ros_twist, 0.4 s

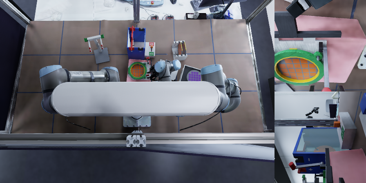R 349 -204 112, 84 55 0, 0 0 -100, 36. L 300 -105 228, 1 62 -79, -100 2 0, 41. Camera -141 -15 1607, 21 1 -98, -1 -100 -1

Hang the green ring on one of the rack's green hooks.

right_twist: {linear: {x: 0.000, y: 0.000, z: 0.000}, angular: {x: 0.00, y: 0.00, z: 0.00}}
right_gripper: {position: 0.035}
left_twist: {linear: {x: 0.002, y: -0.044, z: 0.059}, angular: {x: 0.00, y: 0.00, z: 0.00}}
left_gripper: {position: 0.042}
